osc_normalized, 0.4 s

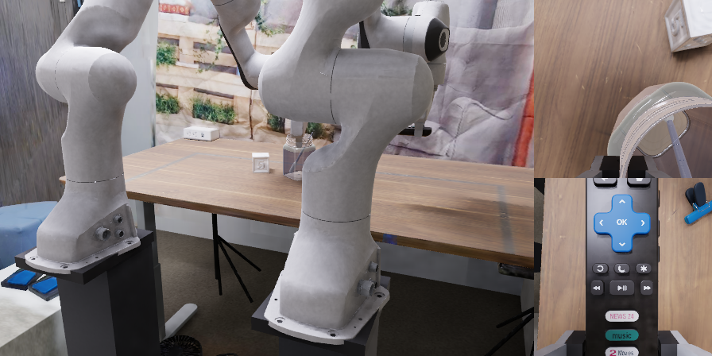R 473 -322 205, 1 0 -100, 100 4 1, 41. L 597 28 116, 0 0 -100, 96 26 0, 5. Camera -679 -429 417, 88 39 -29, 40 -92 0

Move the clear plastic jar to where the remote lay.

[0.000, 0.000, 0.000, 0.000, 0.000, 0.000, 1.00, -0.130, -0.091, 0.214, 0.000, 0.000, 0.000, 1.00]
